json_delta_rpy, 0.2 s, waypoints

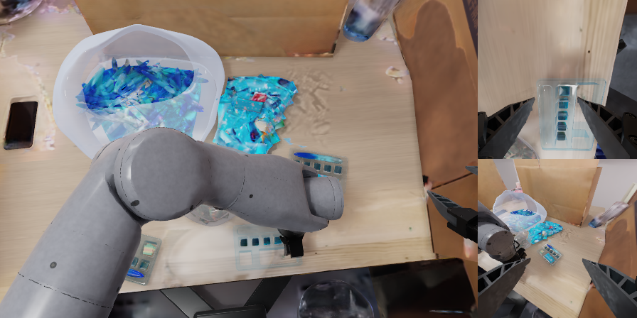R 251 -394 330, 74 31 -59, 40 -92 2, 82. L 259 -152 24, 0 7 -100, -100 0 0, 70. Camera 94 -31 848, 41 -4 -91, -10 -99 0

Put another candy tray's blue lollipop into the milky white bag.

{"left": {"position": {"x": 0.2, "y": 1.8, "z": 13.3}, "rotation": {"roll": 0.1, "pitch": 0.0, "yaw": 0.0}, "grip": 0.85}}
